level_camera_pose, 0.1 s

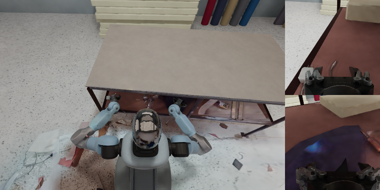R 426 1210 721, 46 58 67, 83 0 -56, 103. L -273 1211 776, -14 59 79, 99 1 16, 71. Camera 1271, 1 84 54, 100 -1 0
R607803430546558567583500444103 L432803444486559579599501516071

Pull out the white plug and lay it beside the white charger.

R601799423545558568583501444104 L434799436488559580599500515104
